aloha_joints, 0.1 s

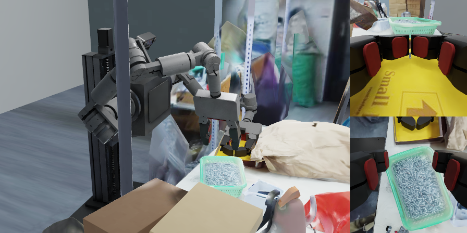R joints 46 87 -30 -59 -20 -78 136, 494 -82 156, 0 45 -89, 100 -3 -1, 106. L joints -117 -59 122 -82 -118 68 83, 523 68 36, 1 -99 -17, -100 0 -4, 2. Torso joints 340. Base. Head 0 30. Camera 888 -1708 884, -33 88 -34, 94 35 0
[-2.045, -1.029, 2.133, -1.425, -2.057, 1.180, 1.457, 0.02, 0.803, 1.513, -0.517, -1.021, -0.350, -1.355, 2.374, 1.00, 0.340, 0.000, 0.000, 0.000, 0.000, 0.524]

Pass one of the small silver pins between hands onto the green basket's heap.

[-2.116, -0.973, 2.207, -1.520, -1.995, 1.132, 1.314, 0.00, 0.803, 1.513, -0.517, -1.021, -0.350, -1.355, 2.374, 1.00, 0.340, 0.000, 0.000, 0.001, 0.000, 0.524]
